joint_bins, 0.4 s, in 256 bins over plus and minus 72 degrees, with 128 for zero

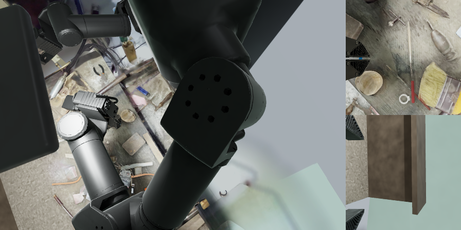R joints 1 -9 -1 -119 -8 41 5, 582 -228 224, 94 14 -30, 15 -99 1, 108. L joints -57 29 -89 -108 138 45 83, 253 25 71, 0 0 -100, -58 -82 0, 6. Camera 108 278 788, -11 -27 -96, -92 38 0

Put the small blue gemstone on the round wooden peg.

128 128 128 128 128 128 128 255 122 122 117 127 129 111 125 0
